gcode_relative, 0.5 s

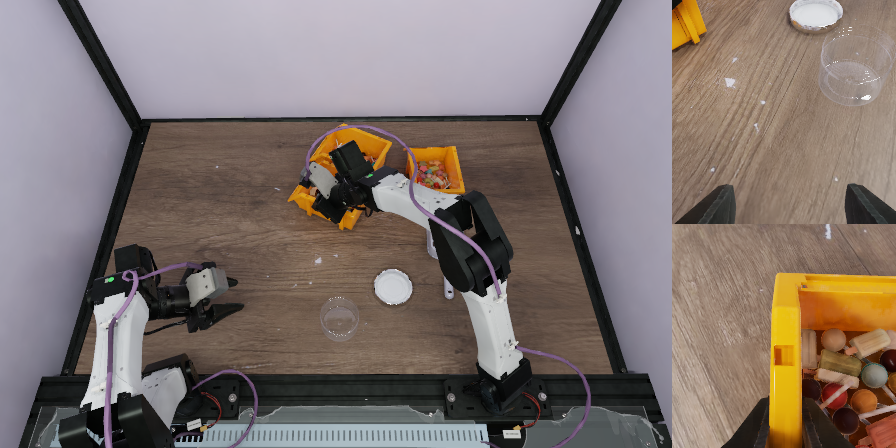R 423 53 62, 28 58 -77, 90 -44 0, 10. L 163 205 141, 31 -80 -52, -94 -34 -3, 46. Camera -169 5 945, 52 0 -85, 0 -100 -1

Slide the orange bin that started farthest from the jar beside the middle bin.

T1 G91 G1 X-82.4 Y-72.0 Z44.0 A0.2 B-0.1 C-8.4 S0.0
T2 G91 G1 X60.4 Y-40.9 Z7.4 A0.6 B1.4 C6.3 S45.2
